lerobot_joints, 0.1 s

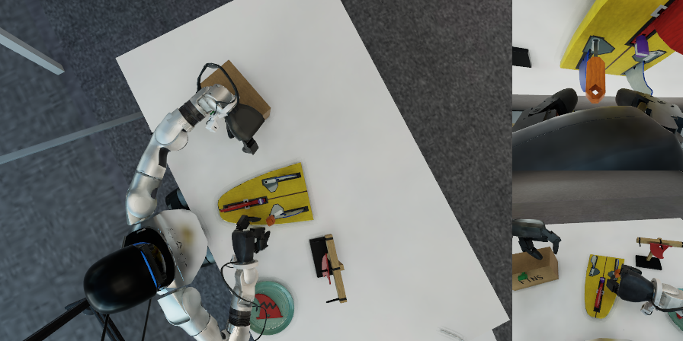R joints -21 -70 50 -37 -92 -2 -16, 265 -61 117, 75 11 -65, -15 99 0, 41, tips -25 57 123, -25 111 123, -53 48 55. L joints -66 57 -50 59 -42 -66 -75, 300 192 207, -41 -24 -88, 31 -94 12, 38, tips 26 58 122, 30 113 119, 58 47 55. Camera 298 64 1049, 2 4 -100, 92 -40 0
{"right_j1.pos": -21.1, "right_j2.pos": -69.6, "right_j3.pos": 49.9, "right_j4.pos": -36.6, "right_j5.pos": -91.7, "right_j6.pos": -2.3, "right_j7.pos": -16.5, "right_grip.pos": 42, "right_thumb_x.pos": -24.7, "right_thumb_y.pos": 56.9, "right_thumb_z.pos": 122.5, "right_index_x.pos": -24.9, "right_index_y.pos": 111.1, "right_index_z.pos": 123.2, "right_middle_x.pos": -53.4, "right_middle_y.pos": 47.6, "right_middle_z.pos": 54.9, "left_j1.pos": -66.1, "left_j2.pos": 56.6, "left_j3.pos": -49.5, "left_j4.pos": 59.1, "left_j5.pos": -41.6, "left_j6.pos": -65.9, "left_j7.pos": -74.7, "left_grip.pos": 39, "left_thumb_x.pos": 26.0, "left_thumb_y.pos": 58.4, "left_thumb_z.pos": 121.8, "left_index_x.pos": 30.2, "left_index_y.pos": 112.9, "left_index_z.pos": 119.0, "left_middle_x.pos": 58.0, "left_middle_y.pos": 47.0, "left_middle_z.pos": 55.4}

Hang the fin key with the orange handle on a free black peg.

{"right_j1.pos": -22.4, "right_j2.pos": -67.2, "right_j3.pos": 50.8, "right_j4.pos": -32.5, "right_j5.pos": -92.5, "right_j6.pos": -3.4, "right_j7.pos": -18.3, "right_grip.pos": 48, "right_thumb_x.pos": -24.5, "right_thumb_y.pos": 57.7, "right_thumb_z.pos": 122.4, "right_index_x.pos": -24.7, "right_index_y.pos": 110.3, "right_index_z.pos": 123.1, "right_middle_x.pos": -53.4, "right_middle_y.pos": 47.6, "right_middle_z.pos": 54.8, "left_j1.pos": -66.1, "left_j2.pos": 56.6, "left_j3.pos": -49.5, "left_j4.pos": 59.1, "left_j5.pos": -41.6, "left_j6.pos": -65.9, "left_j7.pos": -74.7, "left_grip.pos": 37, "left_thumb_x.pos": 26.1, "left_thumb_y.pos": 58.2, "left_thumb_z.pos": 121.8, "left_index_x.pos": 30.1, "left_index_y.pos": 112.5, "left_index_z.pos": 119.0, "left_middle_x.pos": 58.0, "left_middle_y.pos": 47.0, "left_middle_z.pos": 55.3}
